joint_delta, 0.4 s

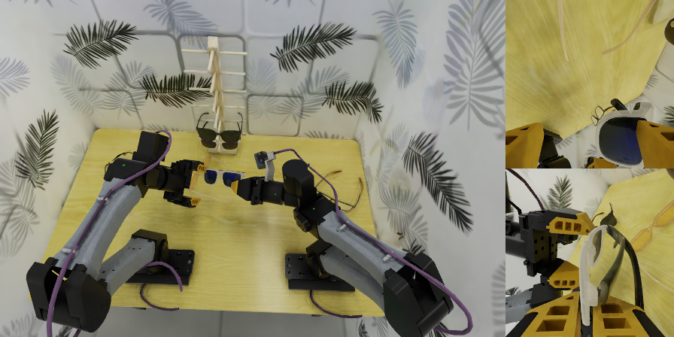R joints 36 45 16 12 -36 44, 165 10 187, 28 93 -23, 50 -35 -79, 5. L joints -10 50 41 -55 29 -90, 180 117 153, 30 -54 -78, 88 -15 44, 68. Camera -195 -49 871, 52 2 -86, 4 -100 0

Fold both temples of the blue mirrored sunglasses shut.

R500500501487500500495 L489486511556527484501
